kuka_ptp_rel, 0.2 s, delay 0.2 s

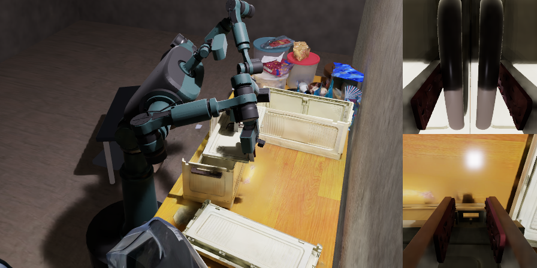R joints 56 96 142 84 -78 54 94, 578 -94 269, 16 -3 -99, -18 -98 0, 22. L joints -91 96 43 -106 34 -47 -57, 507 108 281, 0 1 -100, 18 98 1, 37. Base. Head 0 75. Camera 518 -1414 1272, -9 82 -56, 99 11 0

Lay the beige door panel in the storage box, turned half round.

R: PTP_REL {A1 1.80, A2 2.31, A3 -0.22, A4 3.10, A5 -0.12, A6 -1.53, A7 4.60}
R: GRIP(7.1)
L: PTP_REL {A1 -2.50, A2 0.89, A3 -1.98, A4 -4.38, A5 -0.27, A6 2.58, A7 -3.62}
L: GRIP(0.0)
